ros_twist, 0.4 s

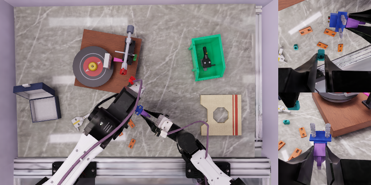R 269 -17 98, 51 85 -12, 86 -51 -2, 20. L 269 67 154, 8 -17 -98, -47 -87 11, 13. Camera 359 1 856, 0 1 -100, 0 -100 -1

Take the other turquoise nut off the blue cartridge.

right_twist: {linear: {x: 0.000, y: 0.000, z: 0.000}, angular: {x: 0.00, y: 0.00, z: 0.00}}
right_gripper: {position: 0.000}
left_twist: {linear: {x: -0.070, y: 0.104, z: -0.063}, angular: {x: 0.08, y: -0.05, z: 0.02}}
left_gripper: {position: 0.000}
